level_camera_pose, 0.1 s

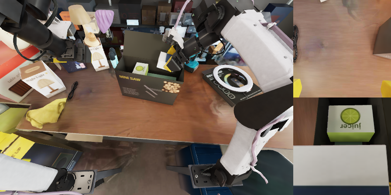R 95 286 375, -68 72 14, 21 1 98, 60. L -267 251 335, -3 86 51, 100 2 3, 80. Camera 562, 2 84 55, 100 -2 0
R524572344432572514521501598060 L433563334497586551600502503080

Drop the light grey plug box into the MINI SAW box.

R522573346431570516522499598058 L433563334497586551600502503081
